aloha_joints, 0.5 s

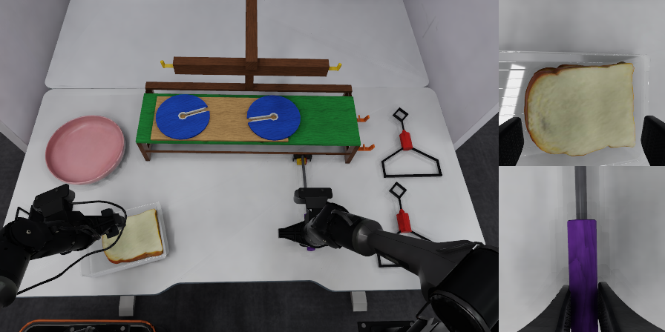R joints 39 98 -42 -16 32 52, 237 -156 35, 18 -1 -98, -1 -100 1, 18. L joints 18 67 -31 -27 43 16, 230 301 130, 37 -20 -90, 24 -92 31, 80. Camera 13 6 849, 45 -2 -89, -1 -100 2
[0.312, 1.164, -0.538, -0.476, 0.750, 0.275, 0.80, 0.680, 1.706, -0.727, -0.284, 0.563, 0.905, 0.18]

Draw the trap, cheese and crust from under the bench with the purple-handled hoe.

[0.312, 1.164, -0.538, -0.476, 0.750, 0.275, 0.80, 1.008, 1.508, -0.470, -0.351, 0.554, 1.300, 0.00]
